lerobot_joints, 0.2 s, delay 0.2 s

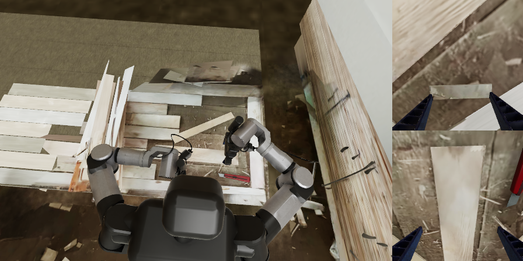R joints -68 -60 49 -99 -87 87 52, 388 -160 88, 0 12 -99, -100 -1 0, 101. L joints -70 50 -67 -128 66 88 33, 276 76 28, 13 -9 -99, -59 -81 -1, 78. Camera 23 -27 1141, 42 2 -91, 9 -100 1
{"right_j1.pos": -68.2, "right_j2.pos": -60.1, "right_j3.pos": 49.1, "right_j4.pos": -99.3, "right_j5.pos": -87.1, "right_j6.pos": 87.4, "right_j7.pos": 52.0, "right_grip.pos": 98, "left_j1.pos": -69.8, "left_j2.pos": 50.3, "left_j3.pos": -67.2, "left_j4.pos": -127.7, "left_j5.pos": 66.1, "left_j6.pos": 87.5, "left_j7.pos": 32.6, "left_grip.pos": 76}

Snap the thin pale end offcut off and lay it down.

{"right_j1.pos": -68.2, "right_j2.pos": -60.1, "right_j3.pos": 49.0, "right_j4.pos": -99.3, "right_j5.pos": -87.1, "right_j6.pos": 87.4, "right_j7.pos": 52.0, "right_grip.pos": 98, "left_j1.pos": -68.7, "left_j2.pos": 49.3, "left_j3.pos": -68.4, "left_j4.pos": -126.9, "left_j5.pos": 64.6, "left_j6.pos": 86.9, "left_j7.pos": 31.7, "left_grip.pos": 60}
